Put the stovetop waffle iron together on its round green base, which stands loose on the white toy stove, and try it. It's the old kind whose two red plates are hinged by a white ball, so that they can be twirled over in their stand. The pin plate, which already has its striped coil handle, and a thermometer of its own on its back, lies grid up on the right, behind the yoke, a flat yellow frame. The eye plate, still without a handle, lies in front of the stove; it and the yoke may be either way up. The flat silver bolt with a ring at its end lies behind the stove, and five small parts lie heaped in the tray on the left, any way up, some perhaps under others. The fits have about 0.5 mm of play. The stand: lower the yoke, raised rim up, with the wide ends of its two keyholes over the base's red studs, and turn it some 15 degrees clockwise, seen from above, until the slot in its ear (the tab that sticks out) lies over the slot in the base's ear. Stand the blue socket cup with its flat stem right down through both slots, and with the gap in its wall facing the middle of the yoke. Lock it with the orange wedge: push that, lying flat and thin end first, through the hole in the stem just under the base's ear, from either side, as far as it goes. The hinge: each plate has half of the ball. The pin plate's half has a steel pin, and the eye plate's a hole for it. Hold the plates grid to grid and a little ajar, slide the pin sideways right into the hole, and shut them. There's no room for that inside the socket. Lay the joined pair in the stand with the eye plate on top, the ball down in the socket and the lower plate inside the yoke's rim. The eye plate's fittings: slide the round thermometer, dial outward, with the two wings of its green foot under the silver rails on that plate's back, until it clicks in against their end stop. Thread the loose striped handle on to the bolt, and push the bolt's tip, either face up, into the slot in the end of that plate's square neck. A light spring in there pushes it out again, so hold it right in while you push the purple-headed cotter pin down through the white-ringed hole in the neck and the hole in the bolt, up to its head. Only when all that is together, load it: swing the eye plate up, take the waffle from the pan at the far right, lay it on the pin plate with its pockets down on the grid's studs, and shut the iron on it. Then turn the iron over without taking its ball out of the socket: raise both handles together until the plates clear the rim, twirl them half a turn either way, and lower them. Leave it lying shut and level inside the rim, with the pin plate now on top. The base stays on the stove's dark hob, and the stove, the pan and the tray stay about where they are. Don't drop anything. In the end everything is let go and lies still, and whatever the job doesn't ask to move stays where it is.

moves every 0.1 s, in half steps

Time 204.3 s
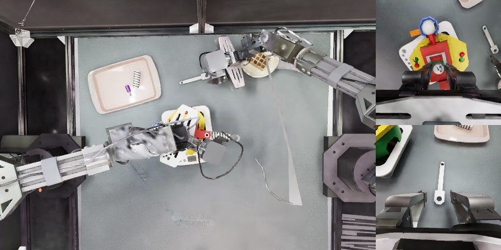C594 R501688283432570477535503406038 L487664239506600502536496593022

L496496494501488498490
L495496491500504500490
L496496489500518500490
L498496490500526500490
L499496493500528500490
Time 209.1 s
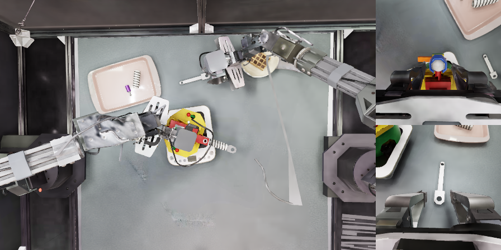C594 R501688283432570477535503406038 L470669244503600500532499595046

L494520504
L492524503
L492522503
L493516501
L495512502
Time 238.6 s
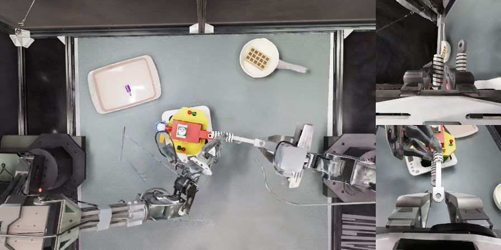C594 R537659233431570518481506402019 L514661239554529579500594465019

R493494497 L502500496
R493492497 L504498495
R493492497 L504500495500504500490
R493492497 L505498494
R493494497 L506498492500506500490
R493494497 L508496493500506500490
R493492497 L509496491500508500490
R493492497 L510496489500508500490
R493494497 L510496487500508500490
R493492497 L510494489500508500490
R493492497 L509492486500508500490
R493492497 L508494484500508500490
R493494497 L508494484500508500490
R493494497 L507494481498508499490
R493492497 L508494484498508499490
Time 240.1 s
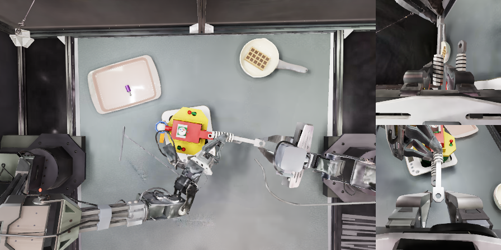C594 R537659233431570518481506402019 L514661239555529578500594465019

R493492497 L507498485500508500490
R492492498 L511494485500508500490
R493494497 L514496484500508500490
R493494497 L518494484500506500490
R493492497 L525494483498506499490
R493492497 L526494481499508497490
R493492497 L528496482499508497490
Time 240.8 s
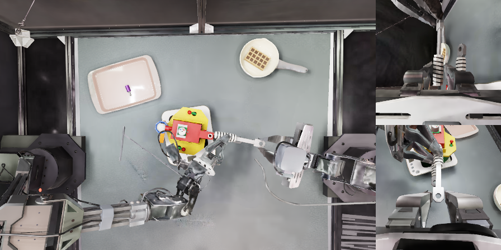C594 R536659233430569518482506402019 L517661238556529578499594465019

R493494497 L527494484501506498490
R496496500 L519500487
R496496498 L518500489
R496496498 L519500487
L518500489
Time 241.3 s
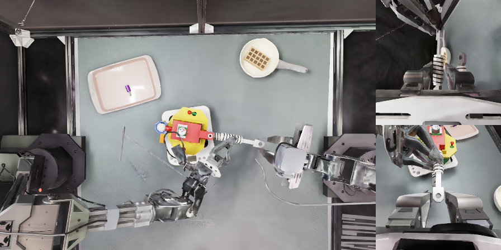C594 R536658233430569518482507402019 L520660237557529577499594466019

R497496501 L519500487
R497496501 L521500488
R497496501 L518502491
L518500491
L519502491
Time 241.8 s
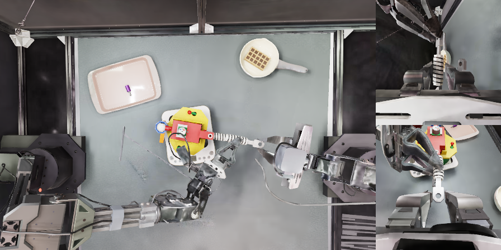C594 R536658233430569517482506402019 L524660236557528577499594466019

L517504492
L517502492
L519504493
L514504493
L511504494
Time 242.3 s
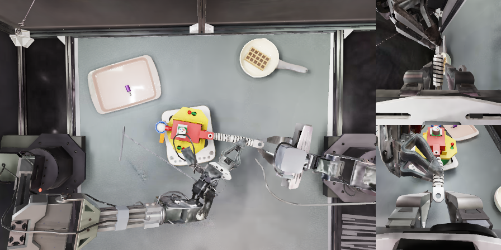C594 R536658233429569517482506402019 L527660236557528577499594466019

L510504493
L507504494
L505504494
L505504494
L505504494
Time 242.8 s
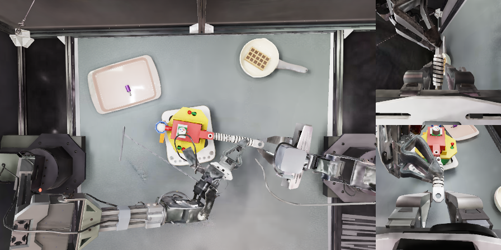C594 R536658233430569517482506402019 L528660235557528577500594466019

L503504495
L502504496
L503504497
L503504497
L502502496499502502515
L503500495500502500515
L503500495500502500512
R504506500 L502496496
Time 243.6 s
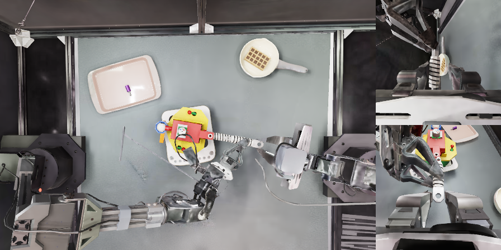C594 R535657233429568517482506402019 L528660235557529577499594466032

R503506497 L501496498
R503506497 L501496498
R504506500 L486488478
R504506500 L472482461
R503506499 L457462449496506498500
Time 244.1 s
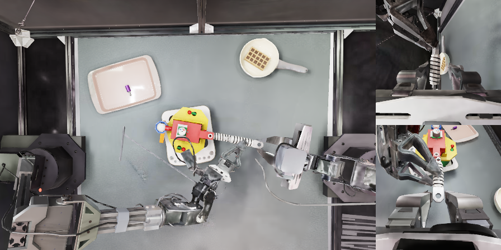C594 R535657233429568517482506402019 L525660233557529577498594466033

R504506500 L451442449495512497500
R504504500 L461446465495510497500
R506510501501502498490 L463446505495512497500
R506514505500506500490 L458446534492514498500
R509520504501506498490 L454436552492516498500
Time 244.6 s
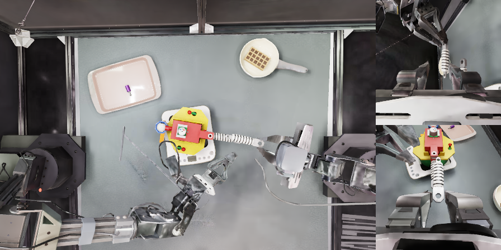C594 R536658234429568519478506403019 L518649228566532568495592462033

R506518501 L465454543494510499500
R503524495501500498490 L461466546497512503500
R502536492499500497490 L453472549496520505500
R502544490497500497490 L446466561493522506500
R504532491 L458476549496514505500
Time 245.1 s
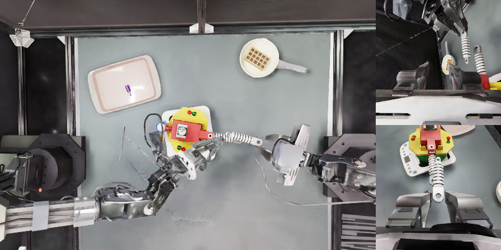C594 R536663234430569521475504403019 L510641239573536557488590458033

R487522494 L453490544497518507500
R470516497 L443502542495526511500
R466512497 L443500547495524511500
R473500496 L438514548493524515495
R485498495 L433530540493530521495
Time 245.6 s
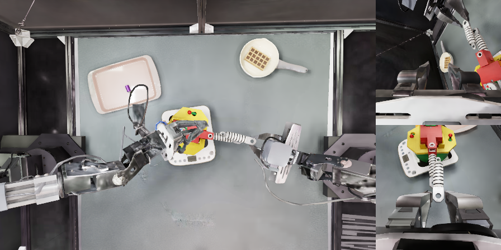C594 R533666234431570521476505403019 L499641247580544541473587458030

R492496494 L446530530494522517500
R493496492 L445536528493522519500
R493496492 L442548520491526524500
R494496493 L449540520493518519500
R495498496 L448544522490516522500
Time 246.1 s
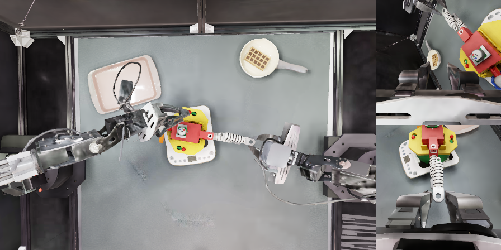C594 R532666234431570520476505403019 L489647252578557524454580460029

L443554518488520525500
L448548518489516524500
L447550520487514523500
L443556518485516528500
L450548517487512523500
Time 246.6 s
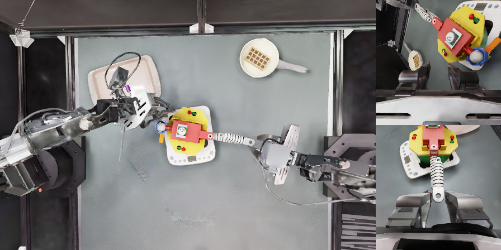C594 R532666233431569520477505403019 L478657255569572508436566462029

L449548520485510524500
L447550524481512527500
L456542524484510521500
L451542526483508523500
L446544526479508526500
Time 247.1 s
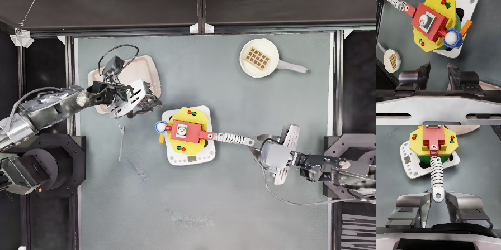C594 R532666233431569520477505403019 L467666259555583493421549463029

L453538525482506520500
L450538528481504522500
L444542527478506525500
L451536526479504521500
L447536528479504521500
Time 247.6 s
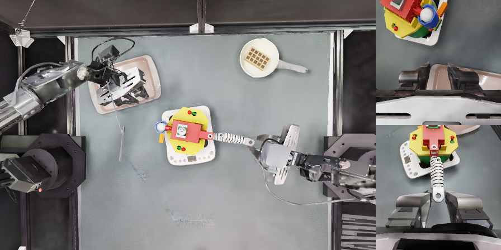C594 R532666233431569520477505403019 L455674264539589478412529462029

L445538529477504522500
L451534526478502519500
L453532527478500519500
L455532526481502518500
L458530525482500516500
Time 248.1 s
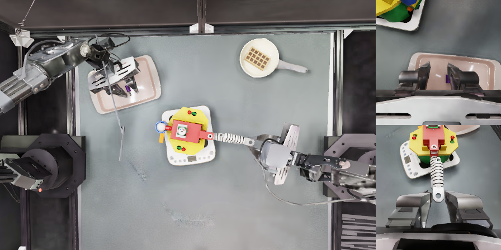C594 R532666233431569520477505403019 L445681269525590463408510463029

L464524521485500513500
L479514512490498508500
L487516509493498506500
L492518507494498504500
L492520507495496502500
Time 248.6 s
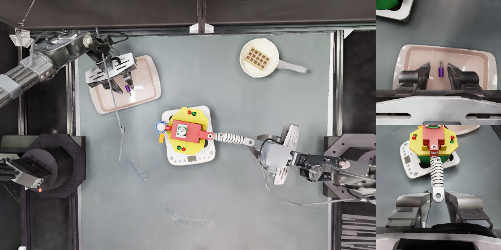C594 R532666233431569520477505403019 L441685272519588457407503464029

L492518507495496502500
L494516508
L495516506
L494516504497498503500
L496512505
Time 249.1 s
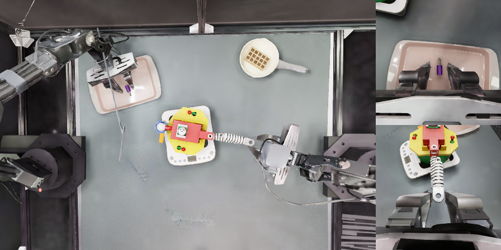C594 R531666233431569520477505403019 L440688273518588456407501464029

L496508505
L498502504
L498502504
hold
hold
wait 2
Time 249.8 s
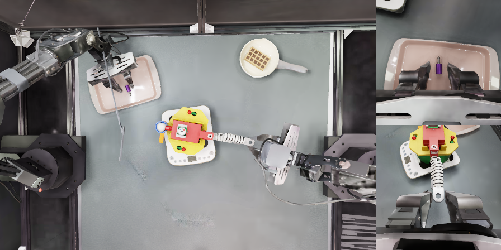C594 R531666233431569520477505403019 L439689273517588455407500464029

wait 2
R496500498
R492500498498502499490
R489500499
R487500499498504499490
R487502500
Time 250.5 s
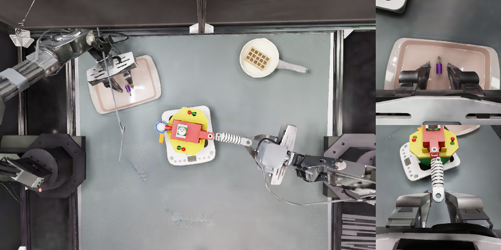C594 R529666233431570520475504403019 L439689273518588455407500463029

R487502500
R490502502
R490502502
R490504502
R500500500
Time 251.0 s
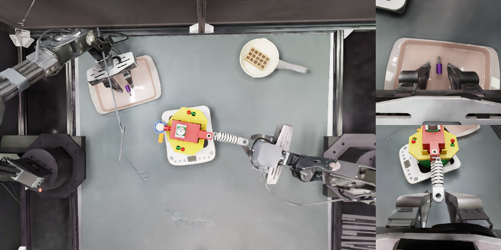C594 R527666234431570521475504403019 L439689273518588455407500463029

R500500500
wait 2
R512502497
R518504495499500497490
R520504494
R521504497
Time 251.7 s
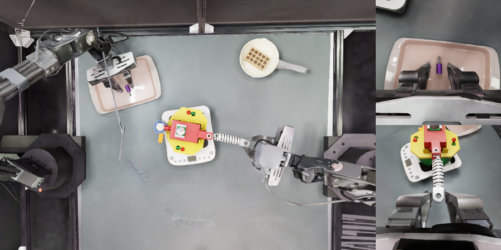C594 R529666233432570520476504403019 L439689273518588455407500463029

R520504496
R511506501
R501504503
R494504504
R493504506
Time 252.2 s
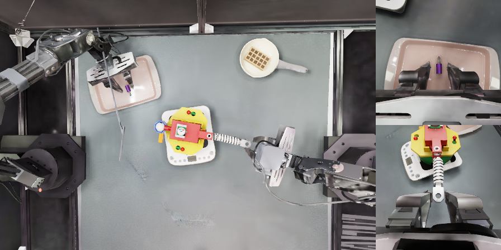C594 R529666232432571520476504403019 L439689273518588455407500463029

R496502505
R498502504
hold
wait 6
R504500502500498500490
R506500501
